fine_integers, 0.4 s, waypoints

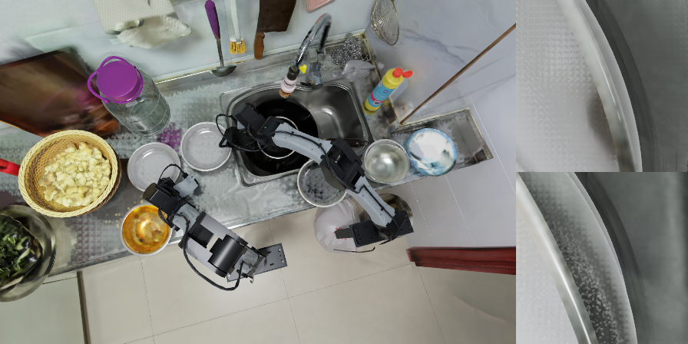R 425 225 37, 9 69 -72, -14 -71 -69, 52. L 335 470 33, 64 25 -72, -67 -26 -69, 46. Camera 56 207 1085, 23 -6 -97, -25 -97 0
42451,22499,3720,-23663,2071,-462,5163,33548,46963,3282,-20268,13822,-5541,4574

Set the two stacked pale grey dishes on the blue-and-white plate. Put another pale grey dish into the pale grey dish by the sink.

42679,22442,3680,-23778,2243,-631,5164,33544,46961,3280,-20269,13830,-5552,4628
